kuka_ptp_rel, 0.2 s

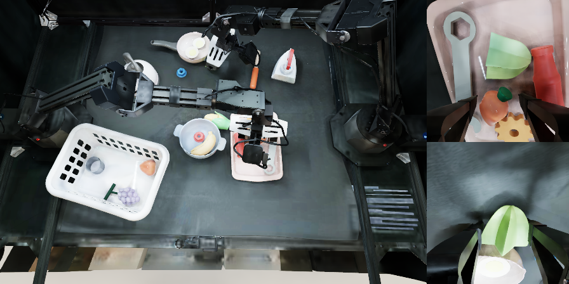R joints -30 33 -8 3 53 169, 253 -2 16, 6 19 -98, -94 33 1, 40. L joints -1 57 -53 -3 78 97, -20 -146 20, -3 -14 -99, 16 98 -15, 52. Camera -318 -13 784, 35 0 -94, 2 -100 0

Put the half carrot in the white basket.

R: GRIP(0.0)
L: PTP_REL {A1 -0.02, A2 0.01, A3 -0.38, A4 -0.04, A5 0.39, A6 -0.04}
L: GRIP(52.0)
